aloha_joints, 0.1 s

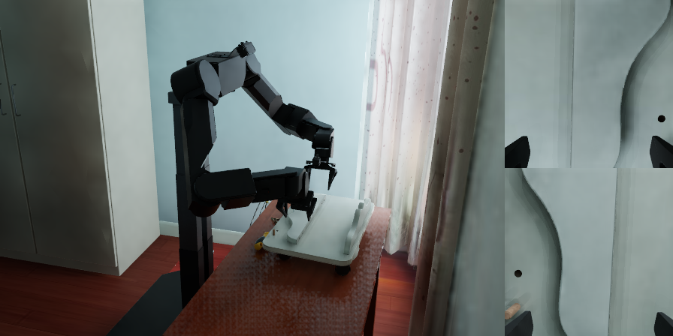R joints -25 38 46 -97 -44 49 69, 434 -138 152, 0 35 -94, 100 -2 -1, 74. L joints 28 -38 -48 95 43 -51 -68, 448 139 153, 0 -34 -94, -100 2 -1, 75. Torso joints 40. Base. Camera 764 -1602 863, -30 89 -34, 95 31 0
[0.496, -0.655, -0.838, 1.658, 0.753, -0.897, -1.180, 0.75, -0.439, 0.661, 0.802, -1.700, -0.762, 0.858, 1.200, 0.74, 0.040, 0.000, 0.000, 0.000]

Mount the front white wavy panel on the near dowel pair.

[0.485, -0.636, -0.839, 1.664, 0.727, -0.857, -1.193, 0.85, -0.439, 0.661, 0.802, -1.700, -0.739, 0.854, 1.186, 0.75, 0.040, 0.000, 0.000, 0.001]
